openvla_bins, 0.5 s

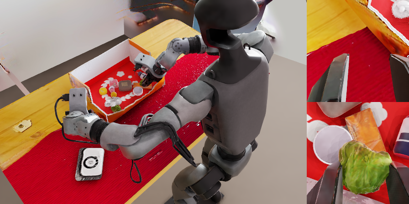R -28 -78 1112, -46 38 80, 44 -68 58, 29. L -221 37 938, -4 -14 99, 100 -6 3, 31. Camera 860, 0 -63 -77

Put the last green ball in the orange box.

129 132 136 126 130 127 125 128 128 128 128 128 128 97
